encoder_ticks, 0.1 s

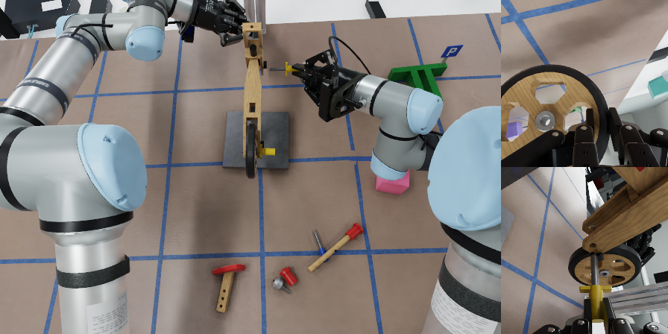R joints 85 -48 108 -210 -42 -94, 715 -104 160, 65 69 -32, 45 -1 89, 14. L joints -91 -149 -47 -63 34 -85, 859 2 152, 8 -83 -55, 97 -6 24, 18. Camera 179 -17 801, 41 4 -91, -2 -100 -6
3012,1498,3274,-345,1576,979,14,1012,349,1512,1336,2430,1076,18

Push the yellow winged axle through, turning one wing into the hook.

3012,1498,3274,-345,1576,979,0,1014,366,1465,1415,2434,1018,0
